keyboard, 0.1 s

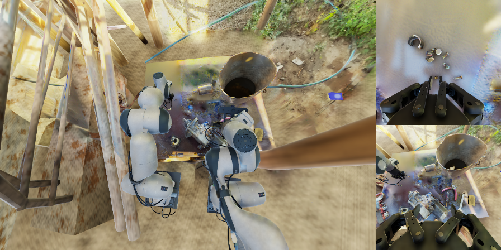R 167 727 267, 5 87 49, 100 -1 -8, 89. L -226 1106 616, 0 100 -1, 96 0 29, 25. Camera 1125, -4 94 34, 100 4 0

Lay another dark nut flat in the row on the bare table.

L> f1
